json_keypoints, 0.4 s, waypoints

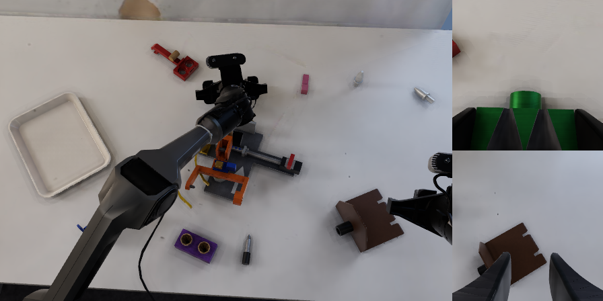R 227 -315 243, 58 -7 -81, -10 -99 2, 30. L 576 28 25, 70 11 -70, 16 -99 0, 78. Camera -1 -14 873, 43 4 -90, 6 -100 -2
{"right": {"points": [157.6, -305.8, 340.7, 229.5, -289.8, 242.8, 224.5, -339.4, 243.7]}, "left": {"points": [492.1, 14.4, 109.0, 584.1, -20.6, 24.9, 568.7, 75.8, 24.4]}}

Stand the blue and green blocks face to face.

{"right": {"points": [152.9, -306.9, 342.6, 227.8, -291.4, 246.8, 222.6, -341.0, 247.7]}, "left": {"points": [490.1, 16.5, 137.2, 578.6, 1.2, 52.6, 570.0, 57.7, 52.7]}}
